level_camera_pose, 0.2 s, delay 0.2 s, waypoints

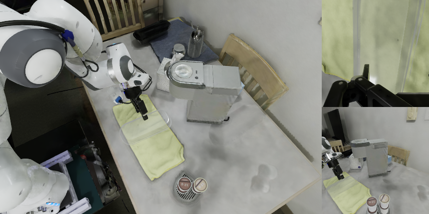R -86 848 463, 28 85 -45, -43 53 73, 89. Camera 888, 0 86 52, 100 0 0
R478712366528585455457553573089

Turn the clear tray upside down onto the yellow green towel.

R474695366520593468450538578089
